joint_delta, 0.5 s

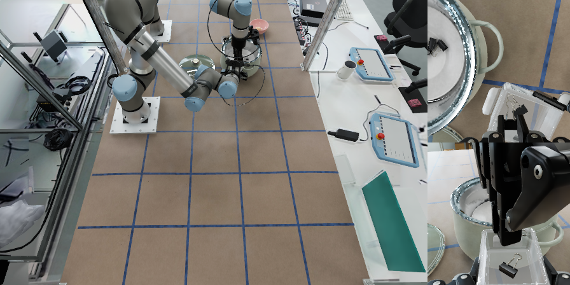R joints 68 -75 121 -120 -28 -109, 549 -188 148, 20 87 -46, 97 -22 0, 64. L joints -124 -129 -59 -82 90 -43, 551 -162 181, 0 0 -100, 14 -99 0, 18. Camera 429 -1113 1015, 0 48 -88, 100 0 0

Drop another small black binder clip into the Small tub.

R500500500500500500460 L496496504500500504482
